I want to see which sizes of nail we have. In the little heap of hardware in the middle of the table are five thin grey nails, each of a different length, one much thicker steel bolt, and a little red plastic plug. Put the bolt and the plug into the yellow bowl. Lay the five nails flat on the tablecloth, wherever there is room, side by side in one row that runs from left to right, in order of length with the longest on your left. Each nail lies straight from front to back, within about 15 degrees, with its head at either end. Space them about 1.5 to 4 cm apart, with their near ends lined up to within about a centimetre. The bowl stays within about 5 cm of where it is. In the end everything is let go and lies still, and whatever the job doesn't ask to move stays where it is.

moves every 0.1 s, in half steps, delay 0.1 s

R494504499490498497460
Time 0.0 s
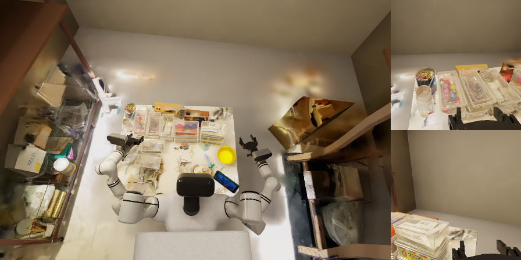C563 R584791389474528592596499528064e577781272 L422791389522559578597496475065e424778292

R485508498482496494460
R465514496477494488468
R454522491473492486487e543486507
R444526488475492487500e540488507
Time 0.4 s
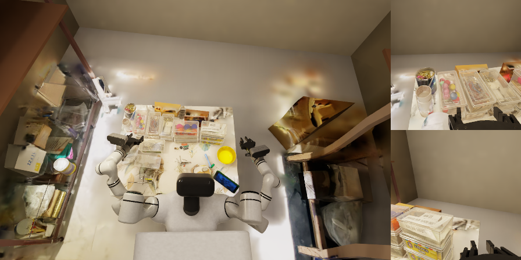C563 R577794388472545585595501530021e581780274 L422791389522559578597496475065e424778292

R445528486478494487500
R451522489483494490500
R449520488484494493500
R442526484480496490500e511498532
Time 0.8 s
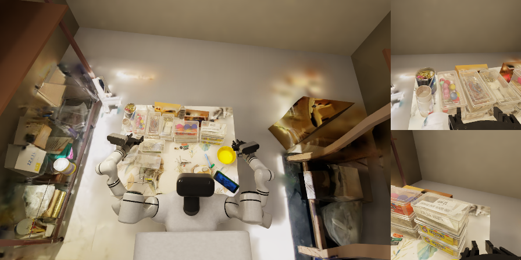C563 R568800385474559576594499533021e584779278 L422791389522559578597496475065e424778292

R442522484482494491500e514496532
R449520484483494490500
R442524480480496490500
R439518482484494493500
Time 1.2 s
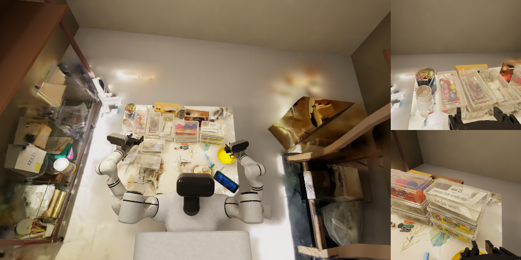C563 R555806381475571566593499536021e585779286 L422791389522559578597496475065e424778292

R441518481484494493500e504492551
R437520477481494493500e506488560
R445518479482492491500
R446520477482494491500
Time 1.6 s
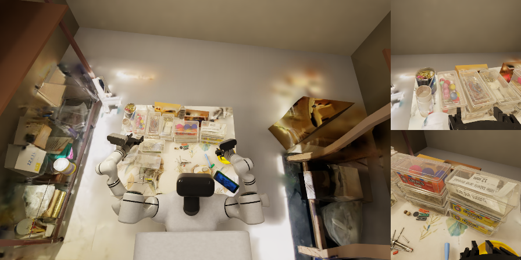C563 R544810376477580555592500539021e582777297 L422791389522559578597496475065e424778292

R437520472481496493500
R436518471481494493500e485482561
R437518469481494493500e488476563
R443518471483494490500
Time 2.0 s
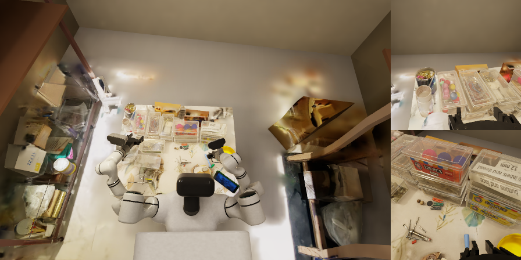C563 R531814370480589542591502541021e576775308 L422791389522559578597496475065e424778292

R440518469482494491500
R436516467481494493500e460478551
R439516466481494493500e468472551
R449514472484492493500
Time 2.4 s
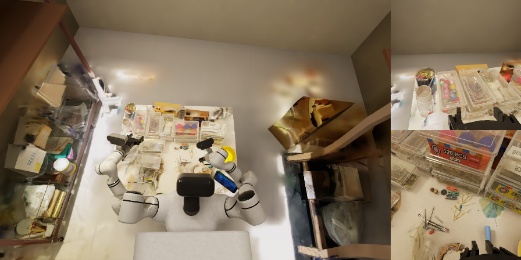C563 R519818364484594528590503543021e569771318 L422791389522559578597496475065e424778292

R466508480489496496500
R470506480488496497500
R474508482486496496500e490470536
R473506484489496496500e497464540
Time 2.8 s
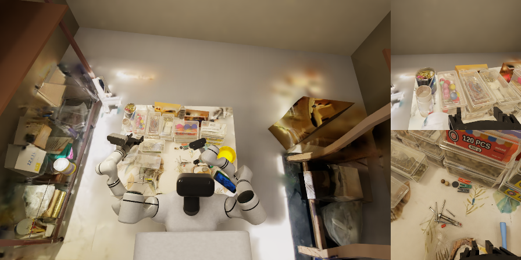C563 R512821359486597518589505545021e564768323 L422791389522559578597496475065e424778292

R482502491493496496500
R486502492493498496500
R486502492492498498500
R486502489490498497500e498470527
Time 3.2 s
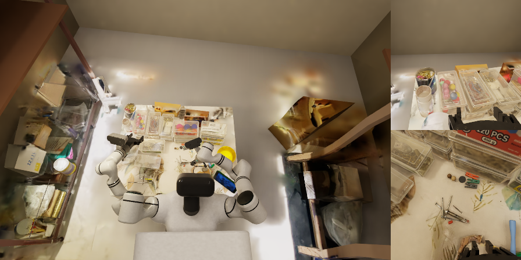C563 R510821358488598513589505546021e562763329 L422791389522559578597496475065e424778292

R487504490489498496500e498462531
R489500496489496496500
R492500498492498498500
R494498499
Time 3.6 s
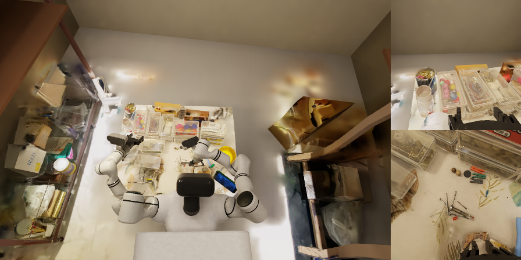C563 R508822356491599505588506546021e561758333 L422791389522559578597496475065e424778292

Re504492505
Re504492505
hold
hold
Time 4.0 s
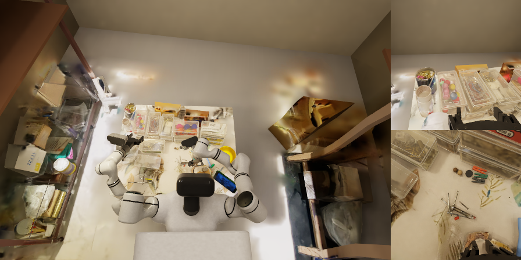C563 R507822356491599505588506546021e560757333 L422791389522559578597496475065e424778292

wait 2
R499500502501488498500
R496500502501476498500
R491500507499468497500
R489500510500462496500
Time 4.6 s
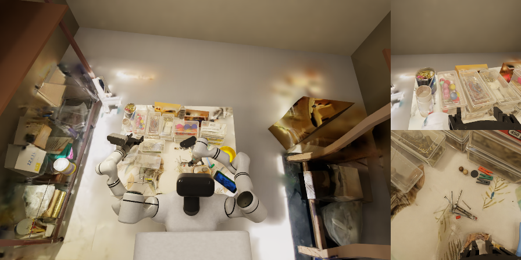C563 R506822356492600503580505560021e559755335 L422791389522559578597496475065e424778292

R487498513500462496500e489466522
R485498514500462496500e486464520
R484498519502462497500
R484498516501462498500
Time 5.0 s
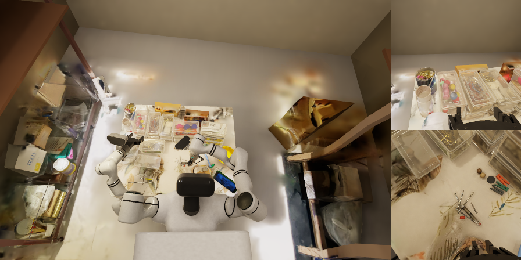C563 R504822359494600502559502581021e556749338 L422791389522559578597496475065e424778292

R485498514500462496500
R483498513500462496500
R481508512500462496500
R481520512500462496500
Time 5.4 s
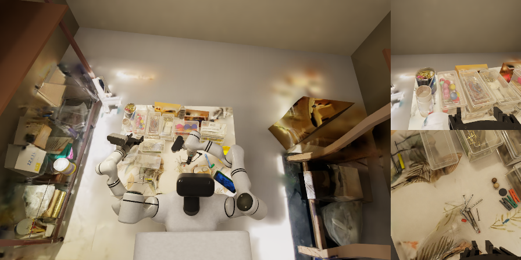C563 R501822363497600501534501594021e551745339 L422791389522559578597496475065e424778292

R486526508499470497500
R489526503500478500500e484492500
R495524501501484498500e488492500
R493518503500488500500
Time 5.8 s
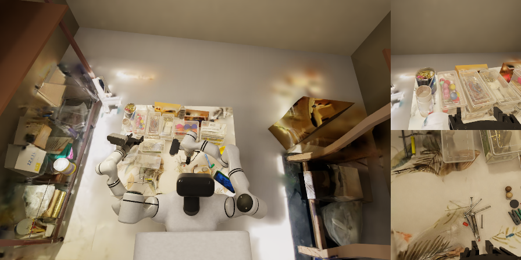C563 R499828364499600500516500599021e546743339 L422791389522559578597496475065e424778292

R493516503500488500500
R496512500498492499500
R496510500499490497500
R496512500501484498500
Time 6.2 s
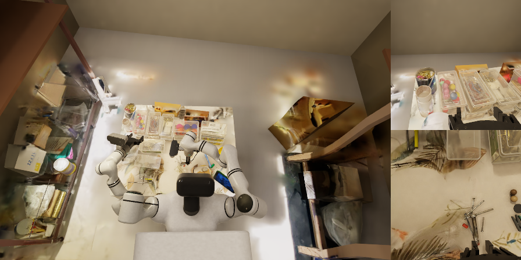C563 R498830365500600500509500600021e544743338 L422791389522559578597496475065e424778292

R496514500500482500500
R498512499500488500500
R498504499e496490502
Re496488502
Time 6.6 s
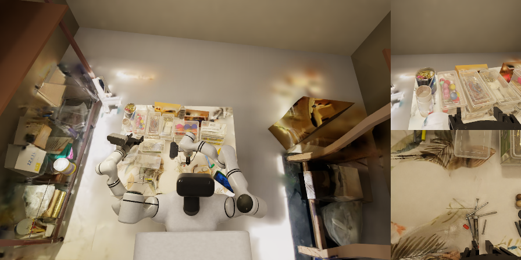C563 R498833364500600500500500600021e543743338 L422791389522559578597496475065e424778292

hold
hold
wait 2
R497506498
R494510499
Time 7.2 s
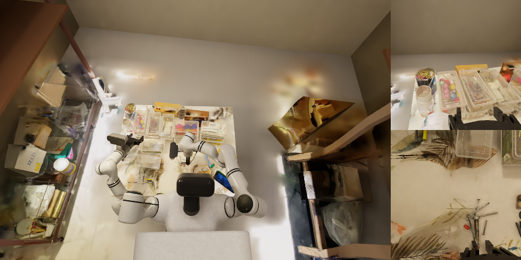C563 R498832365499600500500500600021e542742338 L422791389522559578597496475065e424778292

R494514499
R494514499
R496510500
R496510500e485494498
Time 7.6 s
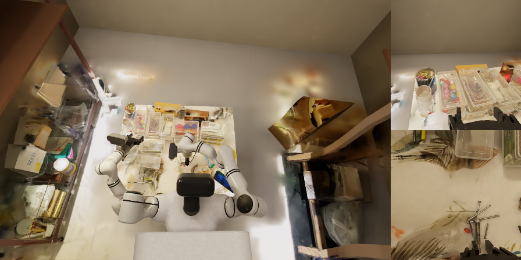C563 R496835365499600500500500600021e541743338 L422791389522559578597496475065e424778292

R496512500e483494497
R496508500
R498510499
R499514497
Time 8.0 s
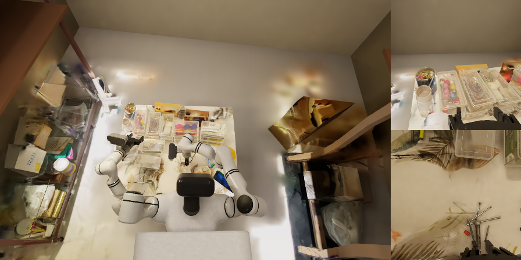C563 R496837365499600500500500600021e539742337 L422791389522559578597496475065e424778292

R499512497
R501508498
R503508499
R503508499e489494498
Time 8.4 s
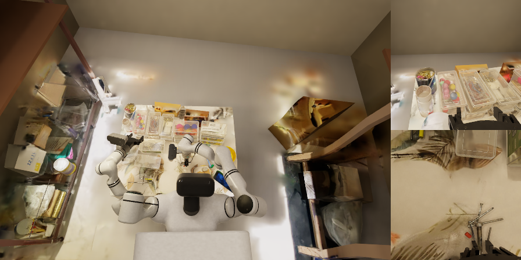C563 R495838365499600500500500600021e539743337 L422791389522559578597496475065e424778292

R503508499e489494498
R497504501
R499506502
R500508500
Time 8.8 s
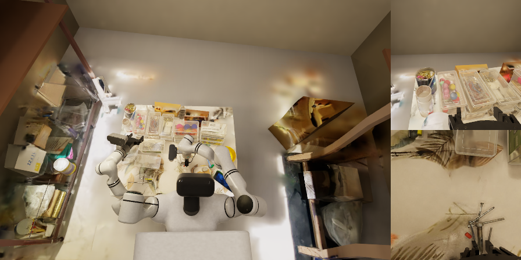C563 R496840365500600500500500600021e538742337 L422791389522559578597496475065e424778292

R499508497
R499506497
R501506498
R501508498e488496497
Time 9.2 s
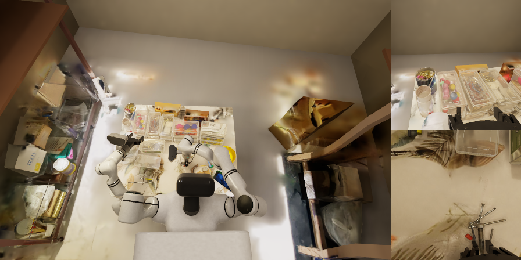C563 R496841365499600500500500600021e538743336 L422791389522559578597496475065e424778292

R500500500
R500500500
R505500496
R504500498
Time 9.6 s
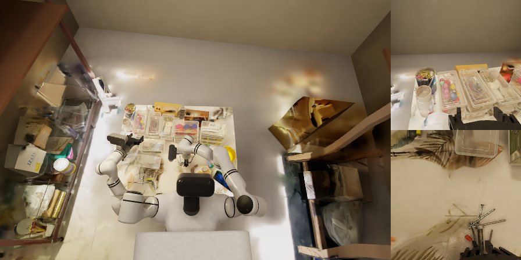C563 R495841365499600501500499600019e537742336 L422791389522559578597496475065e424778292

R504502498
R503504499
R503504499500500500480
R503502499500500500480
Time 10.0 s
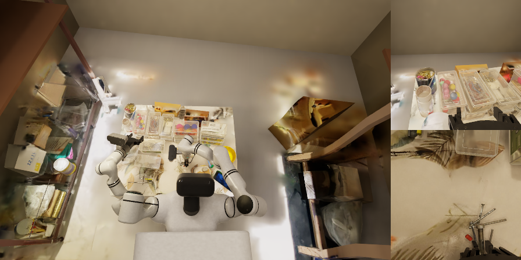C563 R495841365499600501500499600010e537742336 L422791389522559578597496475065e424778292

R501502498498500499490
R503500499500500500494
R501500498500500500494
R503502499500500500494
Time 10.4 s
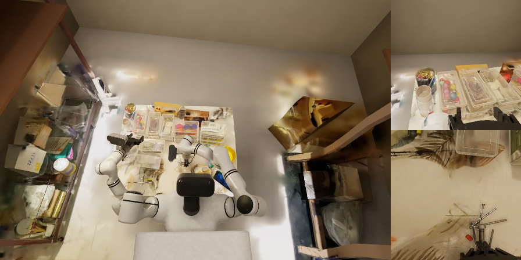C563 R495841364499600500500500600007e538742336 L422791389522559578597496475065e424778292

hold
hold
R501496498
R501490498
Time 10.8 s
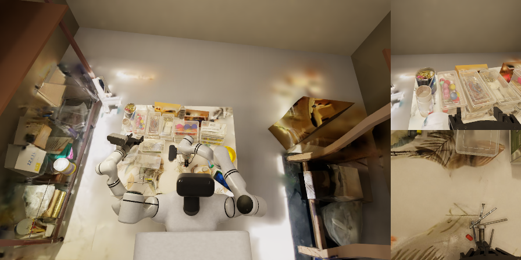C563 R495841364499600501500499600007e538742337 L422791389522559578597496475065e424778292

R502476501
R503462502
R500458500
R500462500
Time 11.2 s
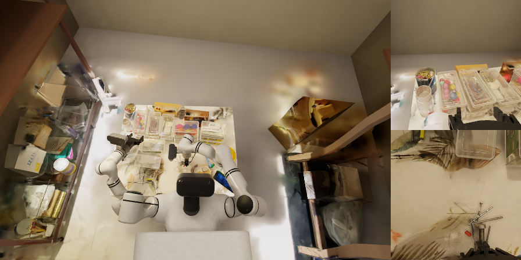C563 R496835364499600501500499600007e540739338 L422791389522559578597496475065e424778292

R500478500
R499492502e496488502
Re495490501
hold
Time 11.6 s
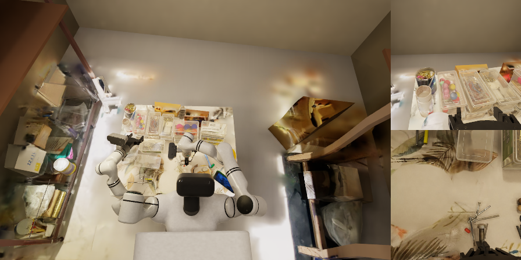C563 R496832364499600500500500600007e541737340 L422791389522559578597496475065e424778292

hold
hold
hold
R511472502
R520444502
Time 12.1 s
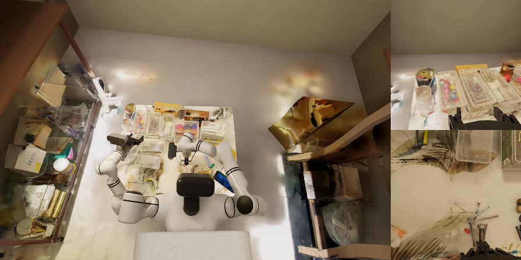C563 R496830364499600501500499600007e542735340 L422791389522559578597496475065e424778292

R519452504
R536468510 L507500497497506505460
R558474509 L512500496492514509460e465484505
R554480511 L511498497493512508461e465484505
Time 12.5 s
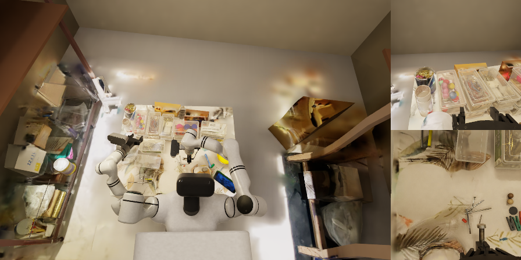C563 R503822366499600501499499600007e550731343 L424791389524561575596498471034e422777293

R557492510 L516498493494512510480
R565498508 L530502488490516513491
R576500513 L535500488490518513500
R575500514499500497494 L538500488490518513500
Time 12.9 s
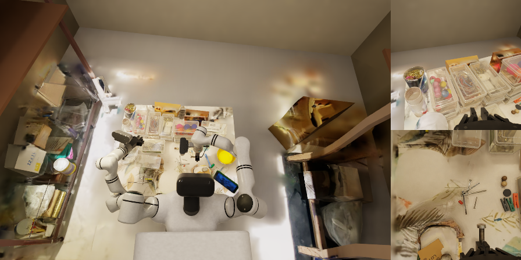C563 R515820368499600501500499600007e562730344 L429791386526568569592503461014e417774296

R575500514 L544502484490518513500
R574500512 L546502485490520513500
R575502510 L544506484490518513500
R574502512 L544510484492518514500
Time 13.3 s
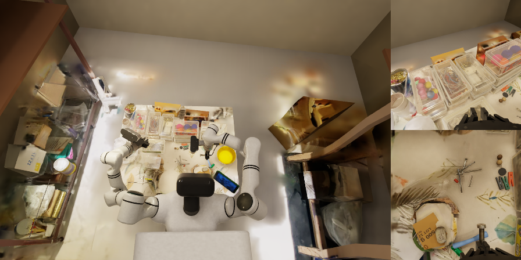C563 R530820371500600500499500600007e574730343 L438792383529575559586508449014e415772301

R573500511 L545514483490518513500
R573500511e552508482 L544520484490518513500
R572500512e549510480 L546522485490518513500
R575502510 L547524484490518513500
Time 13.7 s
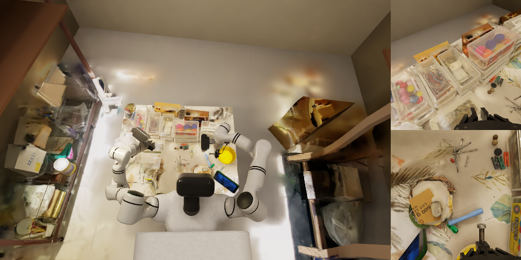C563 R545821373500600500499500600007e584730340 L447797379528582550577511438014e417770306

R569506509 L550534483490520513500
R564512510 L552542482489520514500e509496517
R550512509 L545538483491516511500e507494516
R534522506 L540536487491516511500
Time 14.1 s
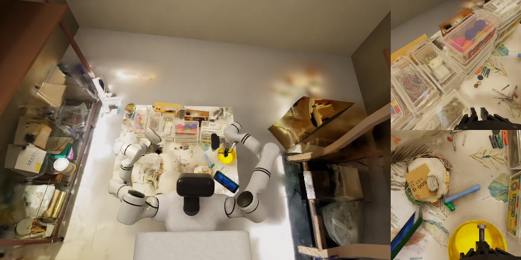C563 R558822375501600500499500600007e591731337 L458804376527588540567513427014e420770310

R521534503 L543546486490518513500
R519542500 L549548485491520511500
R511542497 L549548485491518511500
R501542498 L549550485491516511500
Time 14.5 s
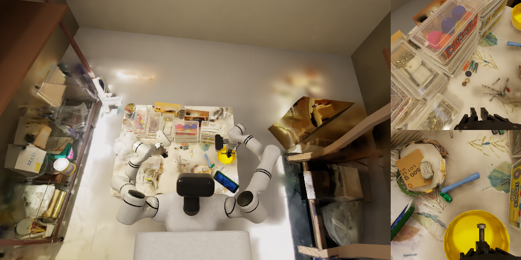C563 R562829376500600501500499600007e592734336 L466815372523593530556513418014e424770314

R497540498 L550548486491518511500
R499530497 L551546484490520513500e526492527
R500522496 L554544483490520513500e527486532
R501516498 L548538486491518511500
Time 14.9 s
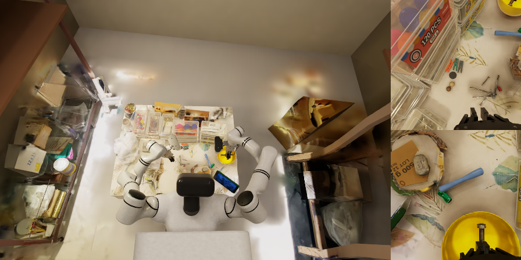C563 R561835376500600501500499600007e591737335 L476825368517596520543511410014e430769318

R501512498 L550534486490518513500
R501508498 L557534483489522514500
R499506497 L550524486492518509500
R501504498498500499514 L546520485491520511500e539470537
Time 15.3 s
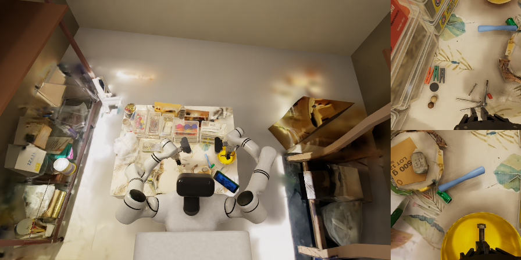C563 R561837376500600500500500600007e590738335 L486832365511599511531507405014e439766325

R501504498498500499512 L547524484486524515500e553456548
R499490497500500500509 L540514491487524513500
R499478497 L529506494490522513500
R501458498 L516502496495512509500
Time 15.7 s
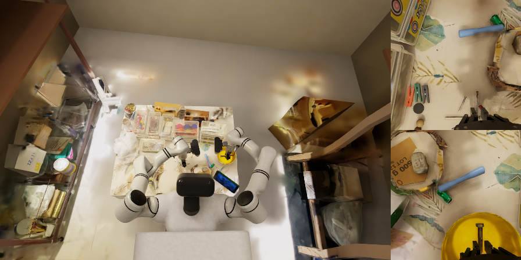C563 R561835376500600500500500600017e591737335 L492836362501600500515500401014e448760331

R500448500 L510498499
R499450502 Le491486511
R500468500 Le487484513
R498474499e503498499 L500498504
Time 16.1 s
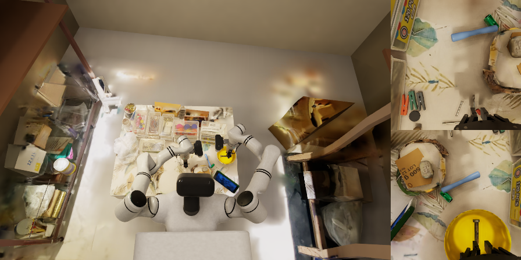C563 R561827376500600500500500600017e593733335 L493836362500600500513500401014e450757333

R498476499e503498499 L500498504
R501480498
R502482497
R498484499 Le490488508
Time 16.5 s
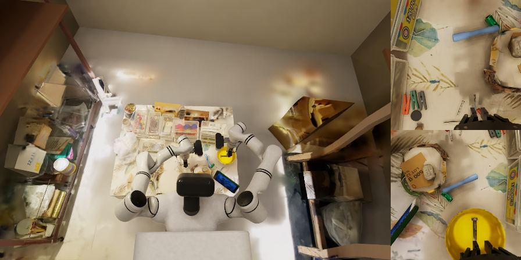C563 R561822376500600500500500600017e593732335 L493836362500600500513500401014e450756334

R500486500 Le489486510
R498484499
R498484499
R498488499
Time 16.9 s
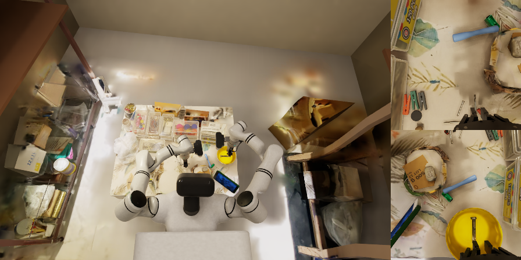C563 R561819376500600500500500600017e594730335 L493836362500600500513500401014e449754335

R498494499
hold
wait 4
L504504500
L509506501
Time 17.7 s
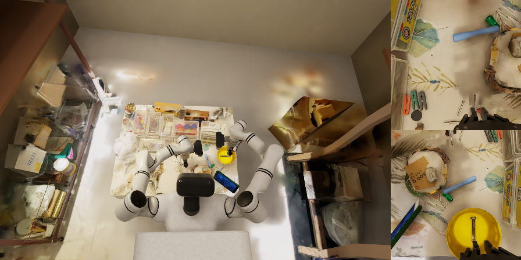C563 R561819376500600500500500600017e594730336 L493836363500600500513500401014e450754335

L514508499
L513510498
L511510497
L510510499500500500500e503490507
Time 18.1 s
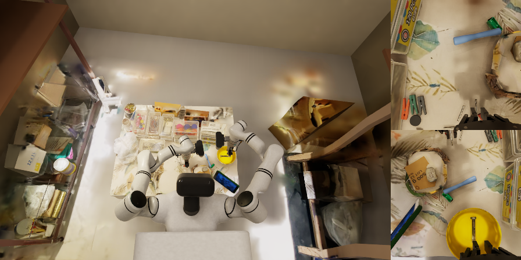C563 R561819376500600500500500600017e594730336 L495838362500600500514500401014e451754335

L507512500e500488507
L503510502
L499510502
L500508500
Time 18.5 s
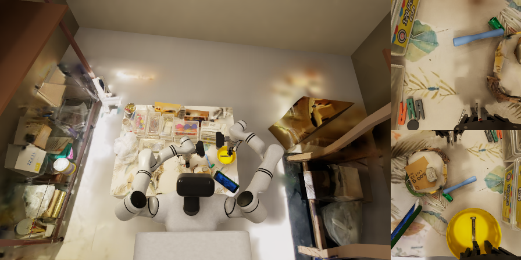C563 R561819376500600500500500600017e594730336 L496840363500600500514500401014e452753335

L501508498
L499508497
L499508497e495492504
L499508497e496490507
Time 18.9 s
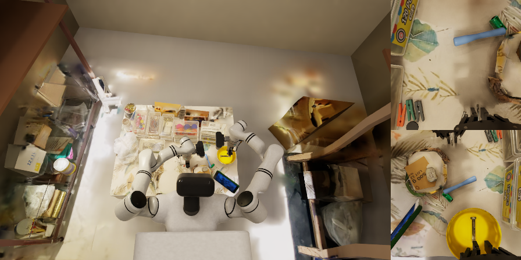C563 R561819376500600500500500600017e594730336 L496842362499600500513500401014e452753335

L501504503
L502504501
L500500500
hold
